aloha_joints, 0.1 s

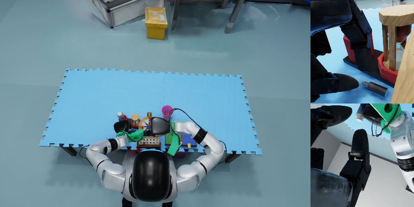R joints -55 -58 52 -16 -30 -34 -10, 232 3 239, 34 38 -86, -37 90 26, 19, tips 7 72 125, 4 102 118, -42 46 51. L joints -44 45 -82 3 -34 48 51, 331 138 36, 18 -20 -96, -98 -2 -18, 15, tips -4 -78 126, -5 -100 122, -46 -48 60. Camera -132 -2 1105, 52 -1 -85, 1 -100 2
[-0.777, 0.789, -1.432, 0.050, -0.594, 0.842, 0.894, 0.15, -0.004, -0.078, 0.126, -0.005, -0.100, 0.122, -0.046, -0.048, 0.060, -0.959, -1.006, 0.912, -0.285, -0.532, -0.601, -0.168, 0.21, 0.007, 0.072, 0.125, 0.004, 0.102, 0.118, -0.042, 0.046, 0.051]

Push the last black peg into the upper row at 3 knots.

[-0.774, 0.753, -1.454, 0.121, -0.570, 0.811, 0.877, 0.12, -0.004, -0.078, 0.126, -0.005, -0.100, 0.122, -0.046, -0.048, 0.060, -0.956, -1.010, 0.909, -0.284, -0.527, -0.603, -0.166, 0.28, 0.007, 0.073, 0.124, 0.004, 0.101, 0.118, -0.042, 0.046, 0.051]
